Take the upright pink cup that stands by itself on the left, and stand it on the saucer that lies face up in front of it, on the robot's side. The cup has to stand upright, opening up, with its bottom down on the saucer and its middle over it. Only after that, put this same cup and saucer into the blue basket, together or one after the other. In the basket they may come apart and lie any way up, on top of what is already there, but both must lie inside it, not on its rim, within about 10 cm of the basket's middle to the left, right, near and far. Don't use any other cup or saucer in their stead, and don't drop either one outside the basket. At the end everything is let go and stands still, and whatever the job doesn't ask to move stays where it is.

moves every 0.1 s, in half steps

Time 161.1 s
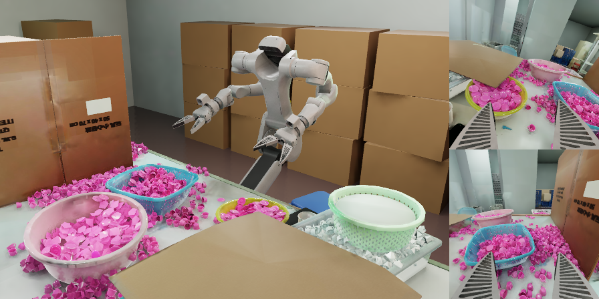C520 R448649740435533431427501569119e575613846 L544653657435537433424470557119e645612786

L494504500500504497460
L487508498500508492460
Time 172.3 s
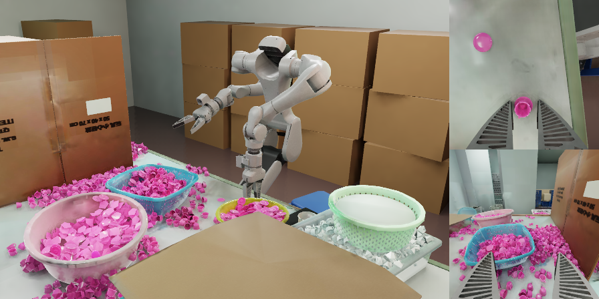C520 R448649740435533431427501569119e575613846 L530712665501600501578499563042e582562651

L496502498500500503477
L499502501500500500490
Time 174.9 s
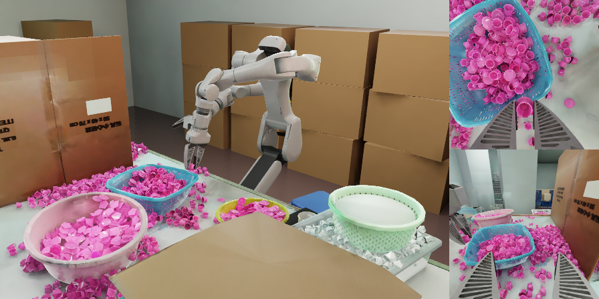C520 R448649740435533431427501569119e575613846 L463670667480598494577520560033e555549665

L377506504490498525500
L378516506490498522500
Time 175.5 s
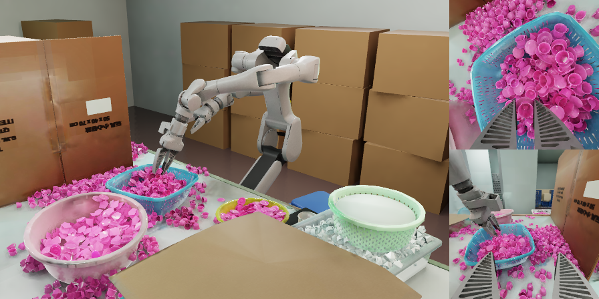C520 R448649740435533431427501569119e575613846 L428675666460590484569541560033e539563677

L423542513e447560575
L444540513
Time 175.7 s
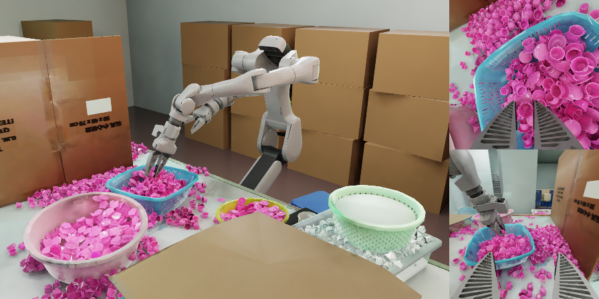C520 R448649740435533431427501569119e575613846 L418679666458589483568543559033e532570687

L461542517
L474528513
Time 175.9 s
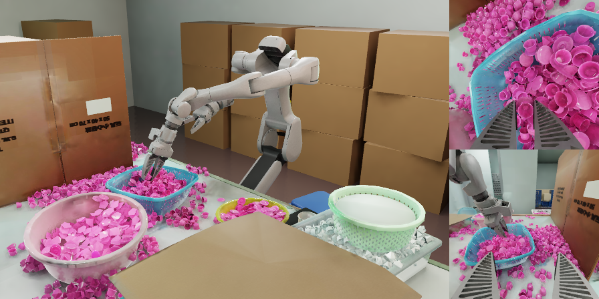C520 R448649740435533431427501569119e575613846 L415682666459589483568543560033e529574694

L484518512
L491510508e495510515
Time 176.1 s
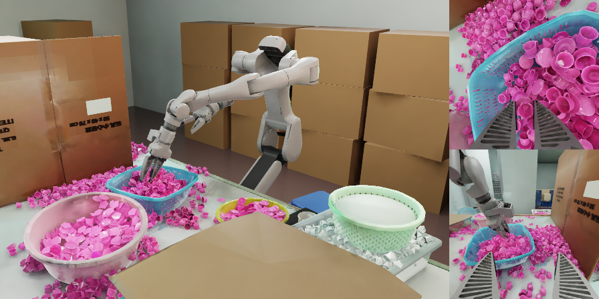C520 R448649740435533431427501569119e575613846 L413683667458589483568543559033e527576698

L497504506
L503508506e502498496
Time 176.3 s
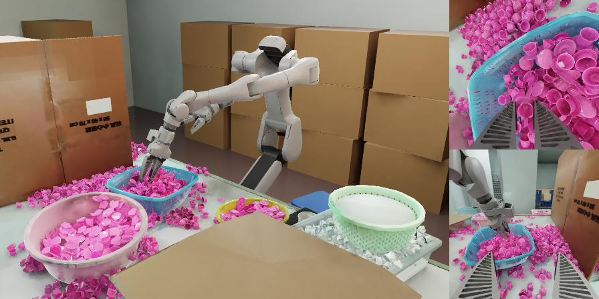C520 R448649740435533431427501569119e575613846 L413684667458589484568543559033e527577698

L501502501
L501500499
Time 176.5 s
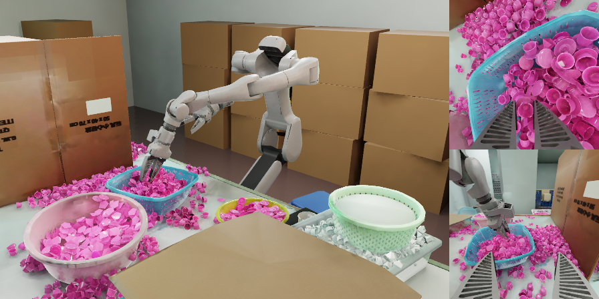C520 R448649740435533431427501569119e575613846 L413684667458589484568543559033e527577698

hold
hold
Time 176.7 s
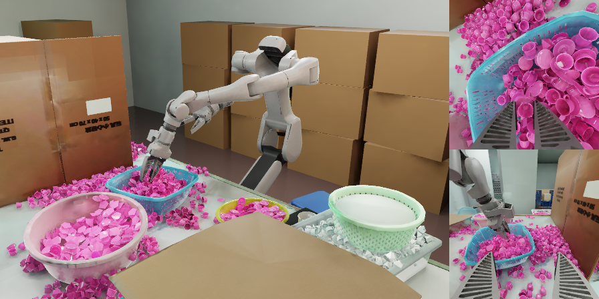C520 R448649740435533431427501569119e575613846 L413684668458590484569542559033e527577698

hold
hold
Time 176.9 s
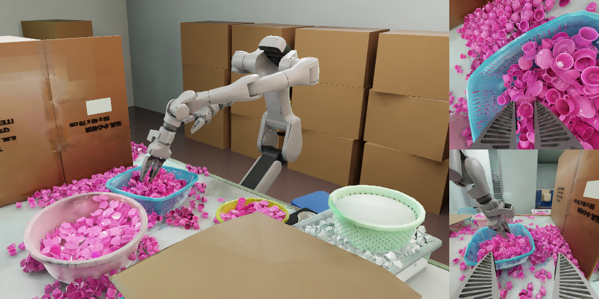C520 R448649740435533431427501569119e575613846 L413684667458590484569542559033e527577698

L500500500499500501515e503498489
L500500500499500501515e503498489
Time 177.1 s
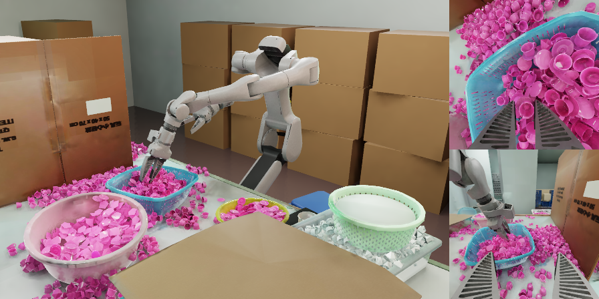C520 R448649740435533431427501569119e575613846 L413684668458589484569543559036e527577697

L500498497500500500510
hold
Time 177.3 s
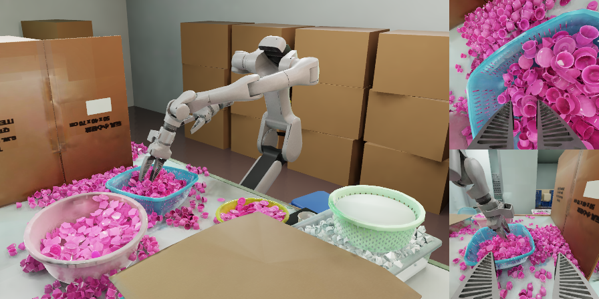C520 R448649740435533431427501569119e575613846 L413684667458589484568543559045e527577697

hold
hold
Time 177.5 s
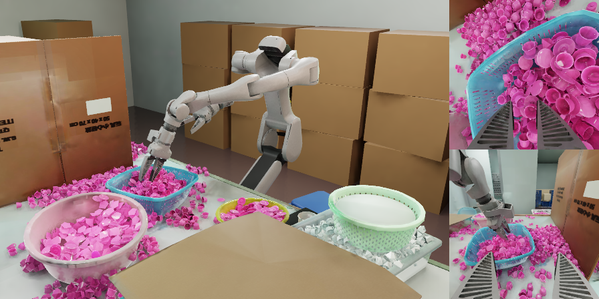C520 R448649740435533431427501569119e575613846 L413684667458589484568543559045e527577697

hold
L504488502
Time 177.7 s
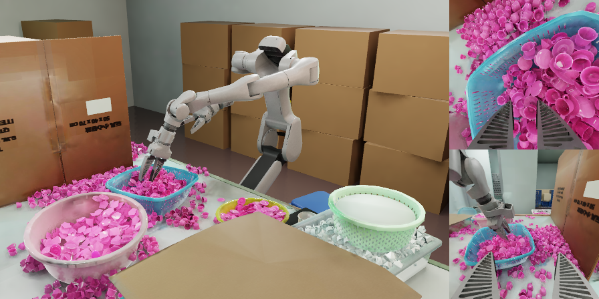C520 R448649740435533431427501569119e575613846 L413684668458590484569543559045e528576696

L510476502
L521448502
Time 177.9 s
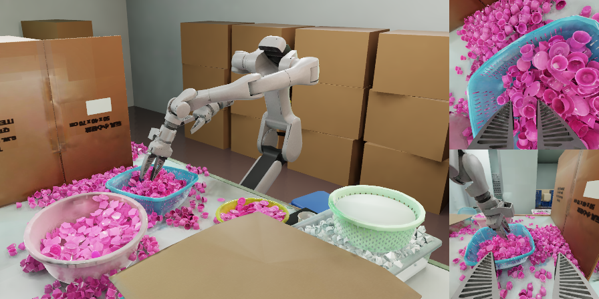C520 R448649740435533431427501569119e575613846 L414683669459590484569542558045e529575694

L530426503
L533414500
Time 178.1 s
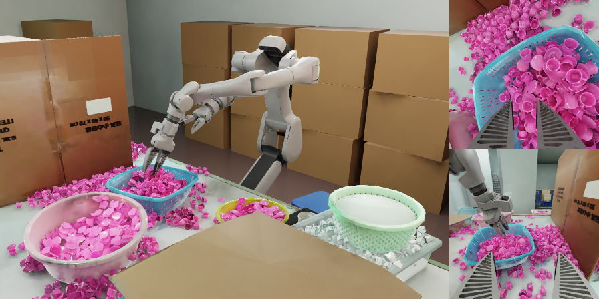C520 R448649740435533431427501569119e575613846 L417676671459590485569542559045e532570687

L533414500
L524436500e527472462
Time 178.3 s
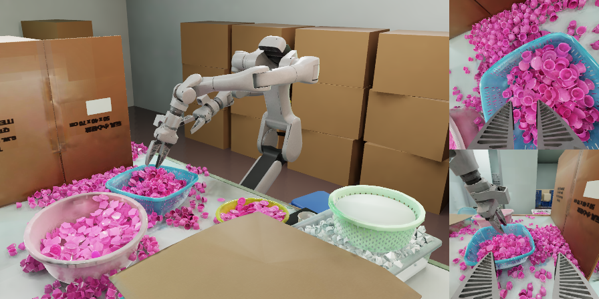C520 R448649740435533431427501569119e575613846 L421666671458590484569542559045e536564681

L514458498e518488475
L511488498
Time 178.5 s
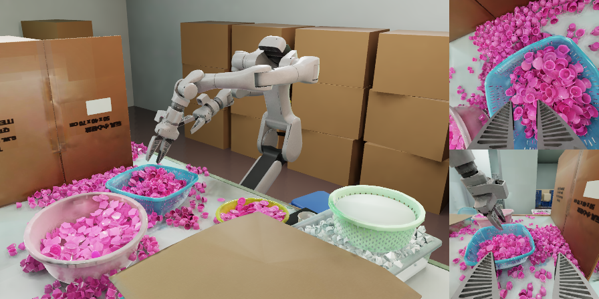C520 R448649740435533431427501569119e575613846 L422663671458589484569543559045e538563679

L504500499
hold
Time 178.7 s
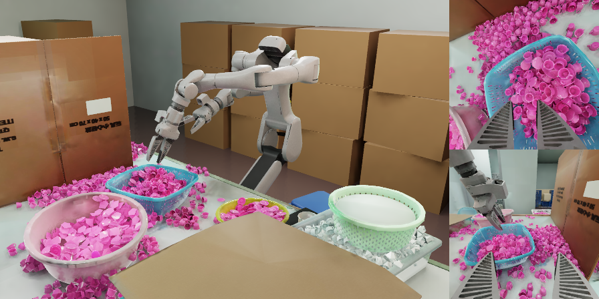C520 R448649740435533431427501569119e575613846 L422663671458589484569543559045e538563678

hold
hold
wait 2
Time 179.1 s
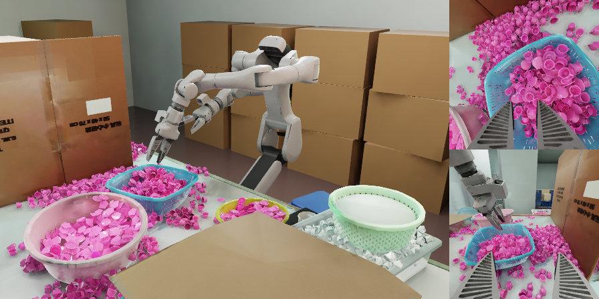C520 R448649740435533431427501569119e575613846 L422663671458589484569543559045e538563678

hold
hold
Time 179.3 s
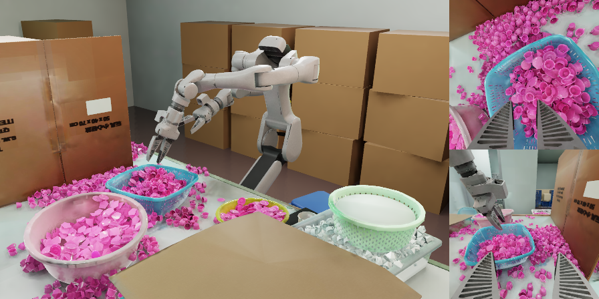C520 R448649740435533431427501569119e575613846 L422663671458589484569543559045e538563678

hold
hold
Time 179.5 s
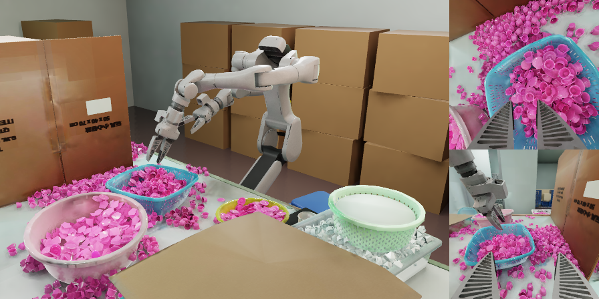C520 R448649740435533431427501569119e575613846 L422663671458589484569543559045e538563678

hold
hold
